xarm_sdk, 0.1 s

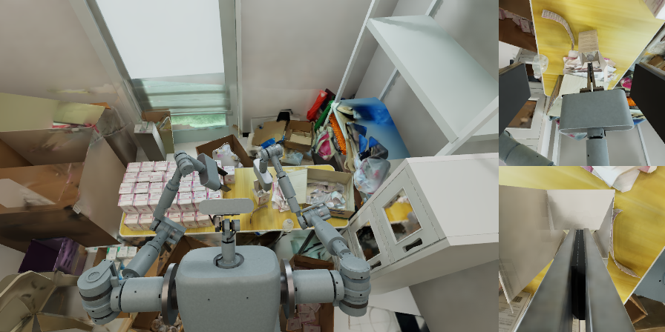R 571 -158 155, -1 -1 -100, -93 -36 1, 0. L 507 29 342, 10 -52 -85, 98 18 1, 82. Camera -117 -45 1415, 55 -3 -83, -5 -100 1
right.set_servo_cartesian([571.0, -158.1, 154.8, 179.4, -0.1, -68.8])
right.set_gripper_position(0)
left.set_servo_cartesian([507.2, 28.9, 341.9, 179.6, 31.8, 100.5])
left.set_gripper_position(797)

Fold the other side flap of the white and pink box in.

right.set_servo_cartesian([566.0, -143.0, 158.7, 179.9, -0.6, -69.0])
left.set_servo_cartesian([507.2, 28.8, 341.8, 179.8, 31.8, 100.4])
